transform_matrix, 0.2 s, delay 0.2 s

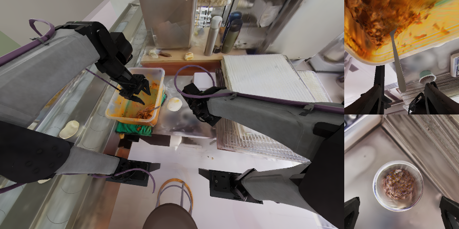R 310 -130 48, 38 -36 -85, -68 -74 1, 90. L 296 168 173, 0 -32 -95, 93 -36 12, 46. Camera 59 0 516, 43 11 -90, 10 -99 -7
right matrix: 0.628 -0.676 0.385 0.310 -0.569 -0.737 -0.365 -0.130 0.530 0.010 -0.848 0.048; gripper: 0.090
left matrix: 0.375 0.927 -0.004 0.296 0.877 -0.357 -0.322 0.168 -0.300 0.117 -0.947 0.173; gripper: 0.046

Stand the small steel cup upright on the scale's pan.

right matrix: 0.593 -0.700 0.399 0.314 -0.573 -0.714 -0.402 -0.131 0.566 0.010 -0.824 0.053
left matrix: 0.238 0.969 -0.070 0.290 0.880 -0.245 -0.407 0.155 -0.411 0.035 -0.911 0.165
